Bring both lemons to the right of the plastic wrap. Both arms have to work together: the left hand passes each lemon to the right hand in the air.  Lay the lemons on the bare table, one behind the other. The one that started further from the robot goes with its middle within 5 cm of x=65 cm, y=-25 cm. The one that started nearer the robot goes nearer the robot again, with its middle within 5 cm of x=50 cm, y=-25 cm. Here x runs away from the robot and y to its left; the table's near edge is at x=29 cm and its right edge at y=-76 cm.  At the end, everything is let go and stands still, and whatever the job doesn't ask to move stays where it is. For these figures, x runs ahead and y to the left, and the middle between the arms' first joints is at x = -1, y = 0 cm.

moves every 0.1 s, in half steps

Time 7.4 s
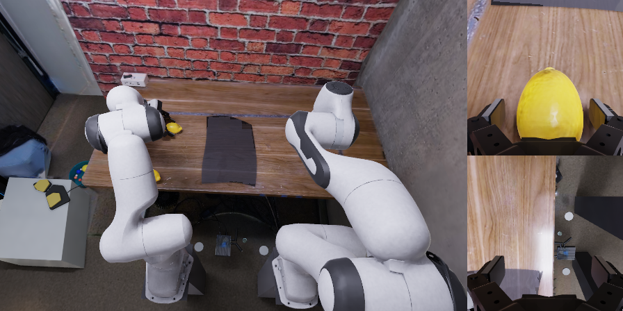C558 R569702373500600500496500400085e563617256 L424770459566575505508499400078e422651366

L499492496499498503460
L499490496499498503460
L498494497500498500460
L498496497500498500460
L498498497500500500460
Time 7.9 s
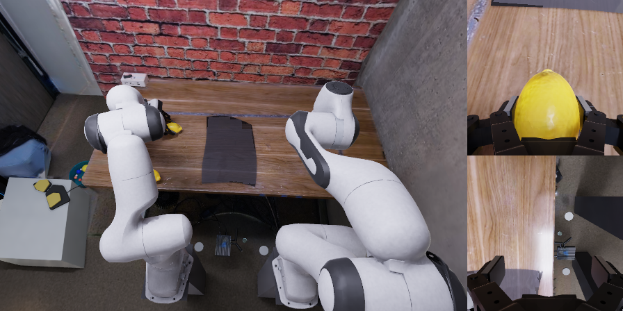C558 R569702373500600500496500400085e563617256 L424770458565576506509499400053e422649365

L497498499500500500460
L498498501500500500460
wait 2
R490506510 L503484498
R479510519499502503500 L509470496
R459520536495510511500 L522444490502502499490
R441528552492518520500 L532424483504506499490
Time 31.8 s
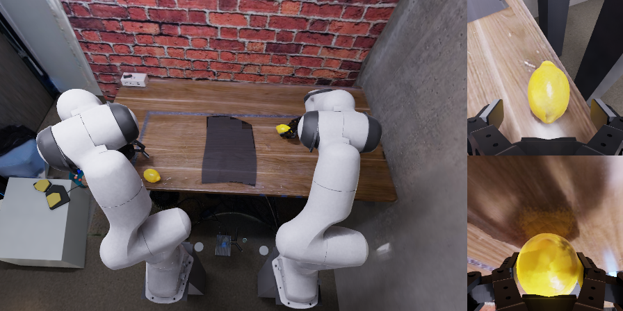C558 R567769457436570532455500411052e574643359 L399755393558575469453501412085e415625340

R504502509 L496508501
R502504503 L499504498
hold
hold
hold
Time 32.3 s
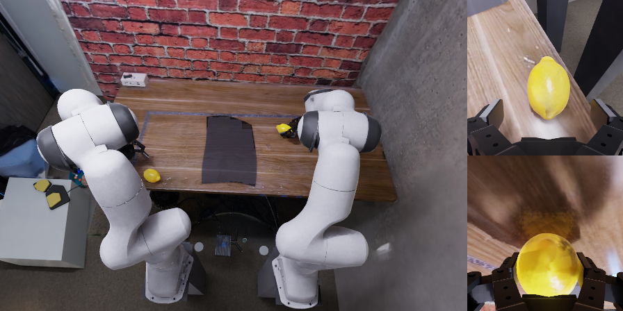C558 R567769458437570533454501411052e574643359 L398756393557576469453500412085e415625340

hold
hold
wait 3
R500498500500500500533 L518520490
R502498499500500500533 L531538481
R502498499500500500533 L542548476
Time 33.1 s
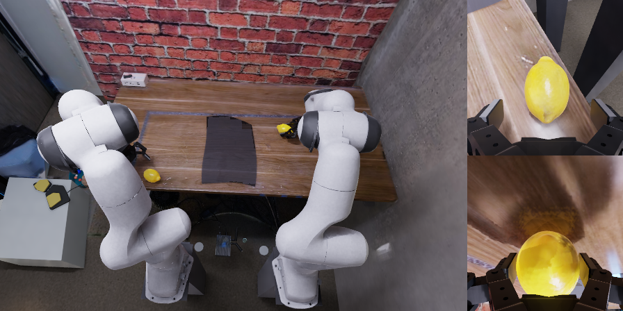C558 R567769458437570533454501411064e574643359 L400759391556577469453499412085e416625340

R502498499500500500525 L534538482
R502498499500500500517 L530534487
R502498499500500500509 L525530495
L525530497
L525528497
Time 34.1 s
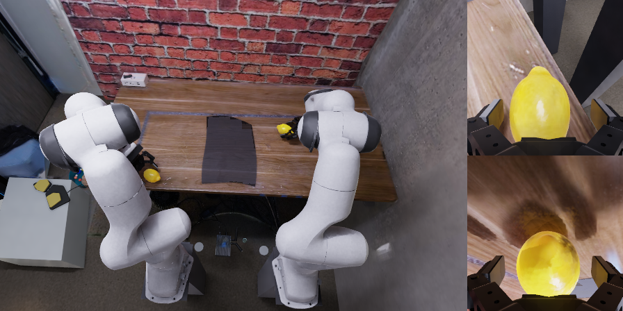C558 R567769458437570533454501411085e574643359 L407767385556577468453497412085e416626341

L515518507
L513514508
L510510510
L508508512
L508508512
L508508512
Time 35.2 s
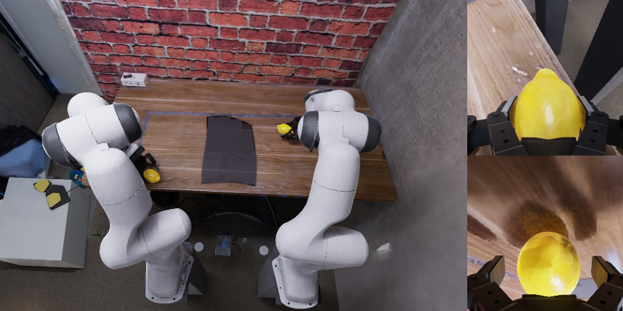C558 R568769458437570533454501411085e574643359 L409769386557576469452500412055e416626342

L496498505500500500460
L496498505500500500460
L496498505500500500460
L495498503500500500460
L495498503
R501484497 L502484506
R502470496 L506468508
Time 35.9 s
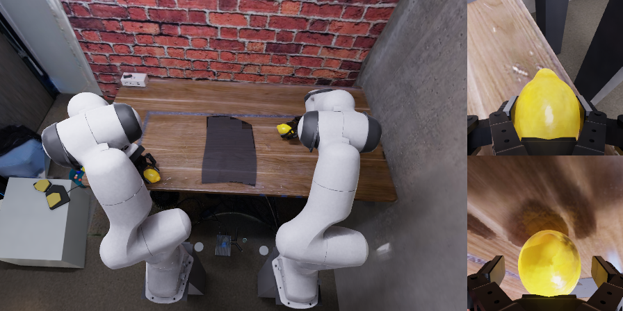C558 R568768458437570534454502411085e574642358 L409769386557576469452500412054e417626342

R504444495 L519442514502500499490
R505424489 L530416516502500496490
R502410482494500502500 L547400519507502493490
R500404476491500504500 L557394519510502490490
R489404466483502507500 L571404519514504488490
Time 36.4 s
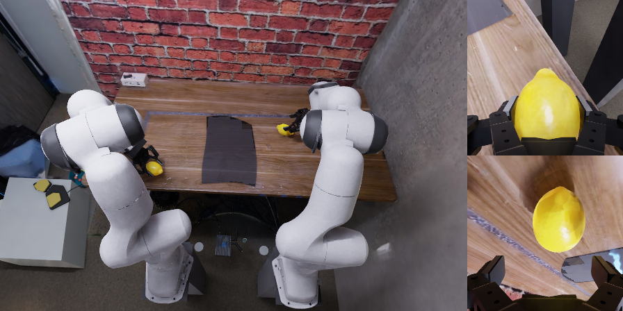C558 R569754459437569535454503411085e573636353 L415759392558576472451506413054e420622338

R482410459478504510500 L582414517516504484490
R466422451473506514500 L589432516518506483490
R454432444471508515500 L591444515518508483490
R440448437470508516500 L593456516519508485490
R432462433469508514500 L593464519519508485490
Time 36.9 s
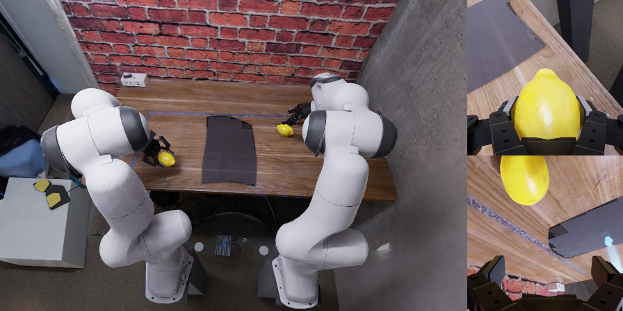C558 R562740454432567530450488414085e571628346 L431750398565573479449521417054e425618333

R427472429469508514500 L592470521519508485490
R424478428469508514500 L590474525520508486490
R421480428469508514500 L589478526521508488490
R422480430470508516500 L589478526521508488490
R422478432471510515500 L587478528521508488490
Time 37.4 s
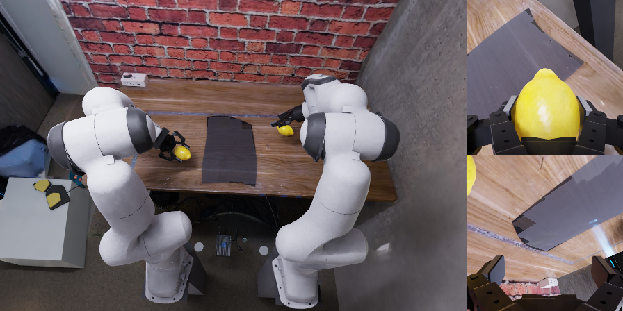C558 R548736444427565522449470419085e568623340 L448747405571569484448536423054e429618333

R423478434471510515500 L587478528523506487490
R421476435473512516500 L586480530523506487490
R420474436471512518500 L586482530523508487490
R420474436471512518500 L586482530521508488490
R421474438471512518500 L588484532521508488490
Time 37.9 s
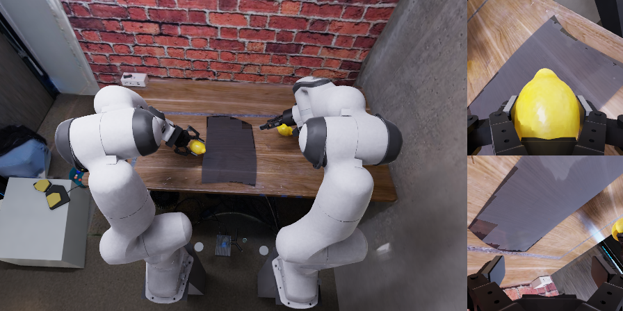C558 R533732435422560517448454428085e566620334 L465744412576564491449551431054e432618334

R421474438473512516500 L587486535521508488490
R421476438473510516500 L588488536520508486490
R419480442473510516500 L589488541521508485490
R422484447473510516500 L583490543520508486490
R441490460477508513500 L561492536515506490490
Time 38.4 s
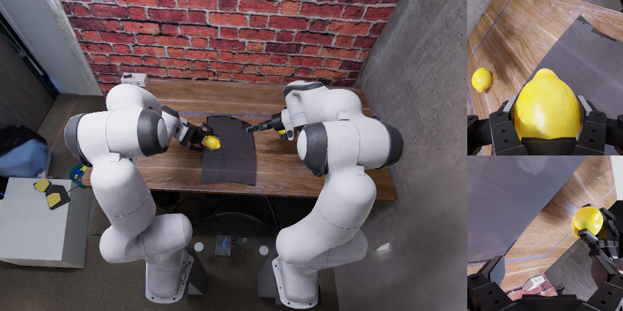C558 R519729426417555513450439438085e563617329 L482742417581559495450563441054e435619336

R450498469481508511500 L553492531512506492490
R455502477484506509500 L545492530509506492490
R459504482486506507500 L544490528509504492490
R463504484486506505500 L541490528508504494490
R469506487488504504500 L533492523507502495490
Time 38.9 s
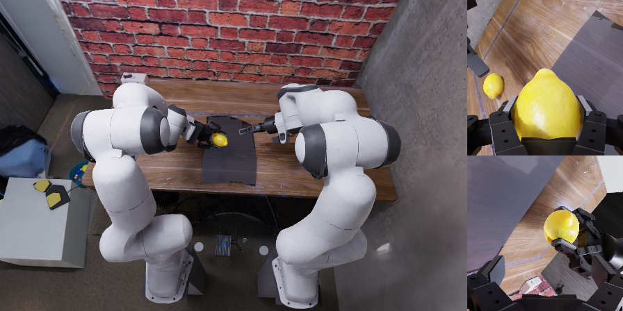C558 R511729423415551512452433443085e562617328 L489742421583556496452568445054e436621339

R475508493489504502500 L528490520505502497490
R479510495491504501500 L526490516
R482514498493504500500 L524490517
R480516499493504500500 L524490517
R480520502493504500500 L526490516502502496490
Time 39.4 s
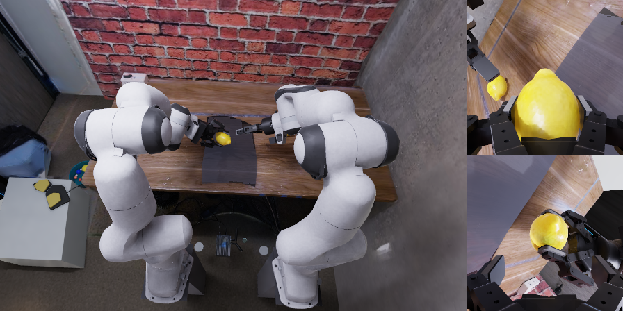C558 R508729422414550511453431445085e561617328 L493741423583555497452569446054e436621340

R482520502493504500500 L523490516
R488520504493504497500 L516492513
R493518505495502496500 L511492512
R496516505495502496500 L507492510
R497514507495504496500 L508492509
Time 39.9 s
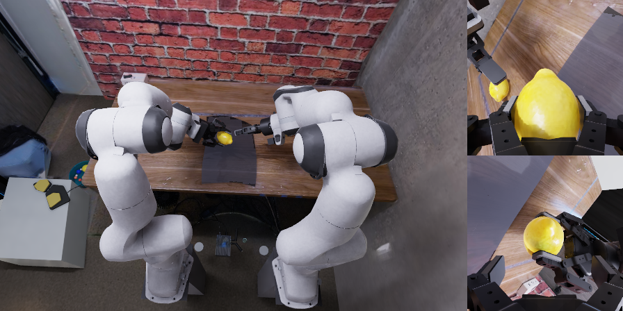C558 R506730422414550511453430446085e561617329 L495741424584555497452570447054e437622341

R497514507495504496500 L508492509
R496512505 L507492507
R496508505 L503494505
R499504506 L499496503
R500500507
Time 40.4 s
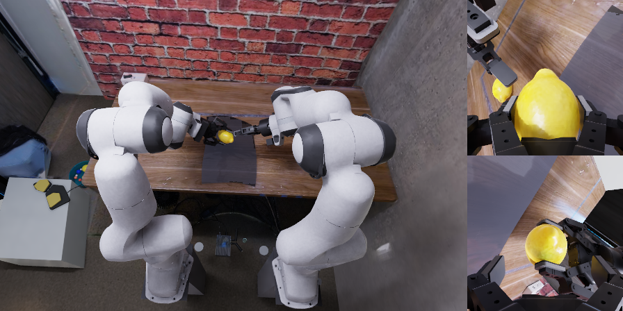C558 R506731422415551511451430448085e560617330 L496740425584554497452571448054e437622341

R502498506
R501498504
hold
hold
hold
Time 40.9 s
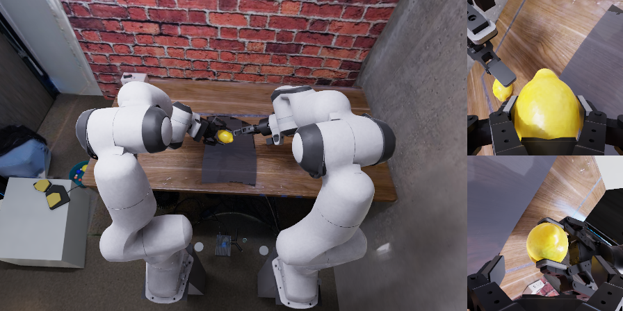C558 R506731422415551511451430448085e560618330 L495740425584554497453571447054e436622341

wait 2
R482510502
R463520506
R445532509
R440536508
R442536508
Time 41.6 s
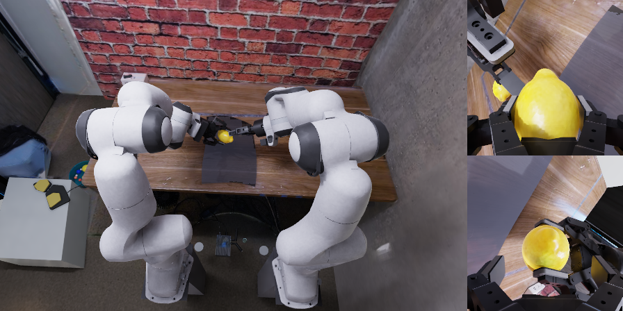C558 R499735423415551511451429450085e559619333 L495740425584554497453570447054e436622341

R452532508
R462526509504496499500
R471522508506496498500
R477518509507498500500
R480514506506498498500
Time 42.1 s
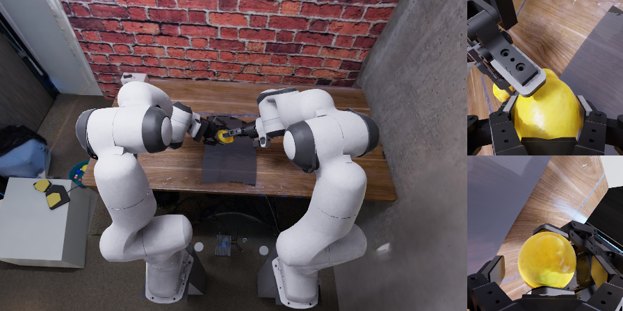C558 R493739424414551511452428450085e556622337 L496740425584554497453570447054e436622341

R479514505506498498500
R481512504506498498500
R481510504506498498500
R487508502506498498500
R491506501506496498500
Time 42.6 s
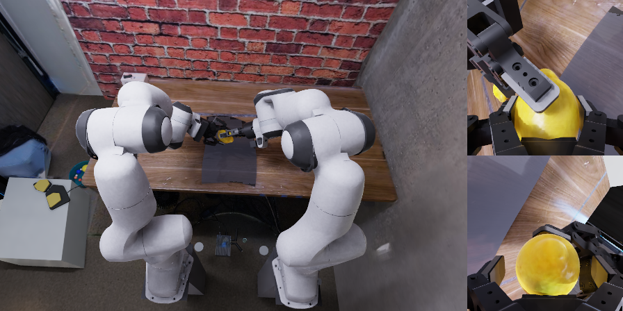C558 R490740425414551511451428450085e556623338 L496740425584554497453570447054e436622341

R496504501506496498500
R497504499506498498500
R497504499504498499500
R497504499
R499502498504498499460
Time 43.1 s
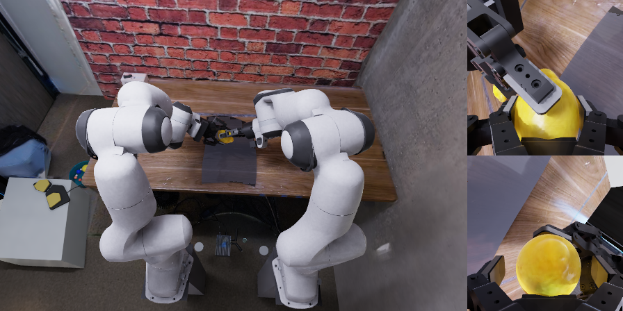C558 R490740425414550511452429449083e555623339 L496740425584554497453570447054e436622341

R502500499503498498460
R503500501502498499460
R503500501502500499460
R504498499500500500460
R504498499500500500460
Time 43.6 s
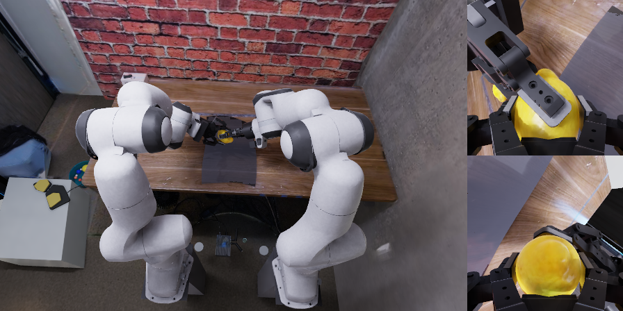C558 R489741425414551511452430448054e555623339 L495740425584554497453570447054e436622341

R504498499500500500460
R504498499500500500460
R504498499500500500460
R504498499
R504498499
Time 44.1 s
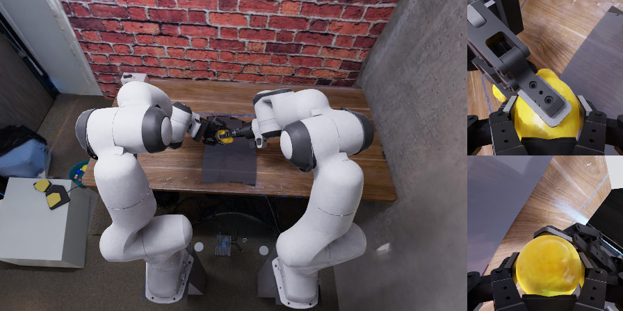C558 R489741425415551511452430447054e555623339 L495740425584554497453570447054e436622341

R504498499
R504498499
R504498499
R504498499
R504498499
R504498499
L499498498501500502531
L499498498501500502531
R519498499 L490492500501500502531
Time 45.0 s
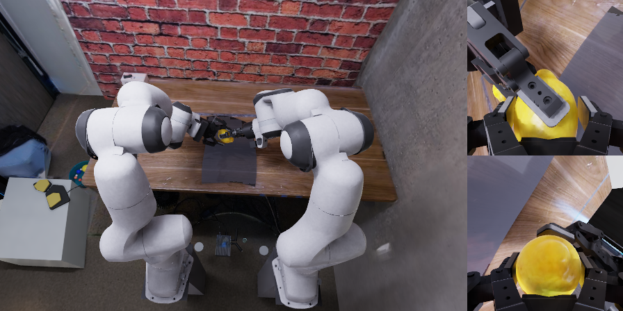C558 R490741425415551511451430448054e555623339 L495740425584554496452570447065e436622341

R529498497 L480488499501500502524
R549498490 L460476501500498500516
R565498485500496500490 L441466502500498500508
R577498478508492497490 L426458502
R584496474514488493490 L422452503
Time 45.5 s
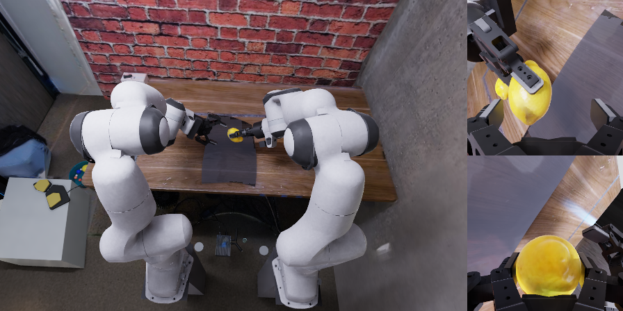C558 R503743427416553514449433446054e558623339 L488735425584554496452570448085e435620338

R583496469519486489490 L423452502
R581494469523484487490 L426452502
R578494468524484486490 L440460500
R578496468526484485490 L451468502
R579498470526484482490 L471482503
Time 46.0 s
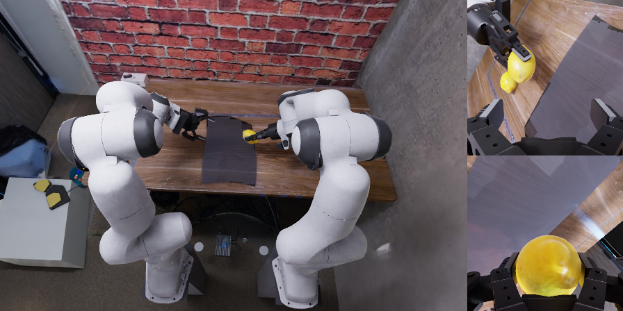C558 R521744426421559517447448433054e562621336 L476727425584555496452570448085e433617333

R582500471526486482490 L486492505
R583502472527486479490 L495498506
R582504475527486479490 L496502505
R582504475529486478490 L496502505
R582504475529486478490 L497502507
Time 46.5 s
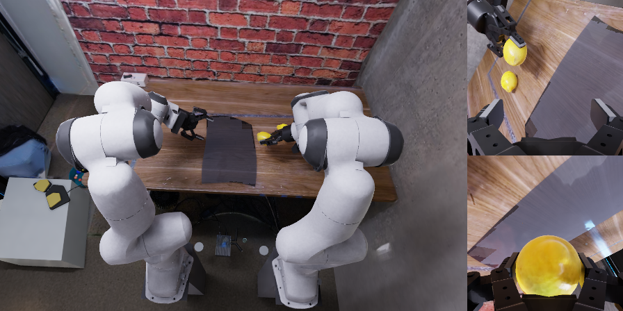C558 R538745424427564523447467422054e566619332 L475727424584555496452570448085e433617332

R582506475529486478490 L497502507
R582506475527486479490 L499502506
R582508478527486479490 L499502506
R582512478526486477490 L501502504
R576526479524488479490 L501502504
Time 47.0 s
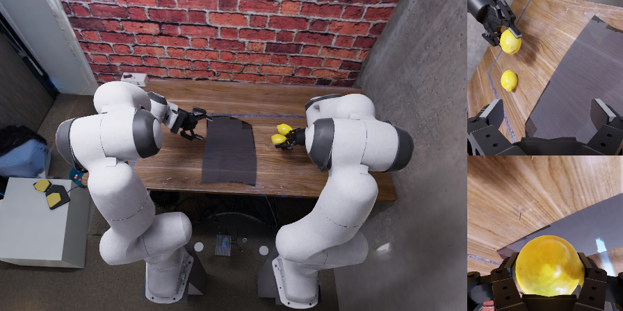C558 R556747423433568530450489414054e569618330 L474727425584555497452570447085e433617332

R570538481524488479490 L502502503
R554558483517490486490 L502502503
R537570487510494490490 L502502503
R520564494504496495490 L502502503
R506566498 L502500503
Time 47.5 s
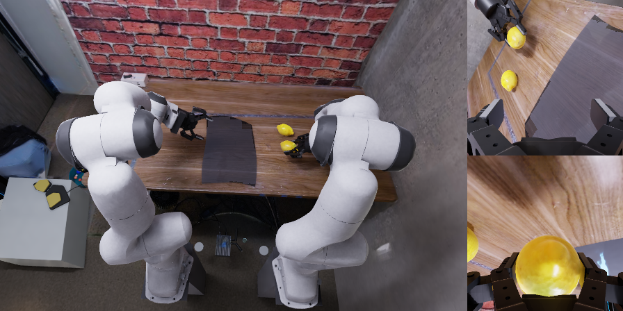C558 R566755419437570533454500411054e572620333 L474727425584555497452570447085e432617333

R499558506
R496552512
R496548515
R496542515
R495536513
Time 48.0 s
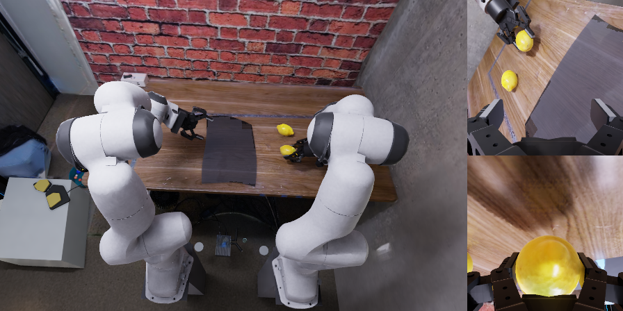C558 R567763418437571533454500411054e572623339 L475727425584554496452570447085e432617333

R495532513
R492530513
R492530513
R492530513
R492524513
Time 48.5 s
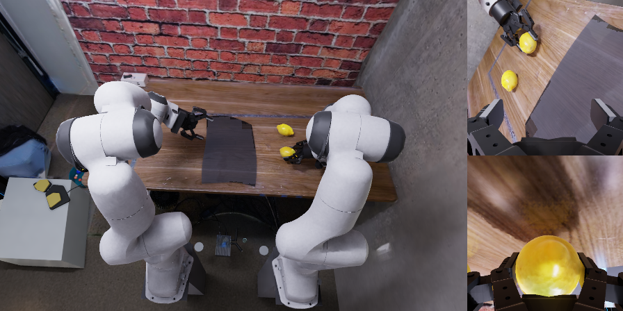C558 R567767418437571533454500411054e572625341 L475727425584554497452570447085e432617333

R492520513
R489514512
R489510512
R489510512
R491510511
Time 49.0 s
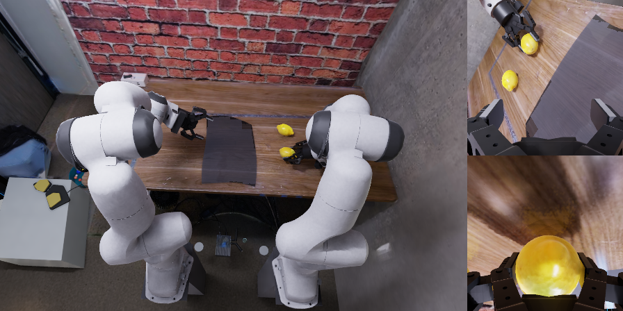C558 R567768419437571533454501411054e573626342 L475727425584554497452570447085e432617333

R491510508
R495508506
R498504504
hold
hold
